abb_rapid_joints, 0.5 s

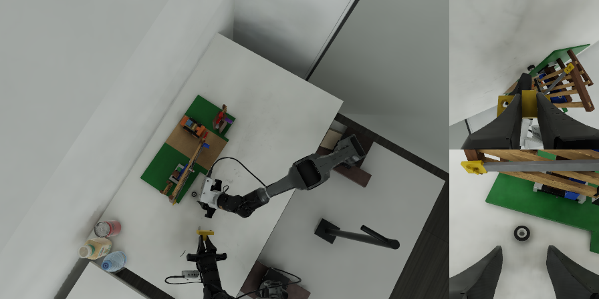R joints 58 135 -103 -48 38 76, 390 124 32, 64 14 -75, 22 -97 1, 44. L joints 28 94 -27 -88 56 -5, 304 256 82, 59 -60 -53, 80 41 43, 14. Camera 291 131 1440, 8 -14 -99, -86 -50 0
T_ROB_R: MoveAbsJ [57.5,135.3,-102.7,-48.0,38.5,75.9], vmax, fine, tool0;
T_ROB_R: g_MoveTo 44.2;
T_ROB_L: MoveAbsJ [28.4,93.6,-27.4,-87.6,56.2,-4.9], vmax, fine, tool0;
T_ROB_L: g_MoveTo 13.8;

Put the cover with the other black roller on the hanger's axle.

T_ROB_R: MoveAbsJ [56.6,134.4,-103.7,-51.2,37.0,75.9], vmax, fine, tool0;
T_ROB_R: g_MoveTo 44.3;
T_ROB_L: MoveAbsJ [30.2,94.3,-26.5,-88.7,57.0,-8.0], vmax, fine, tool0;
T_ROB_L: g_MoveTo 0.0;
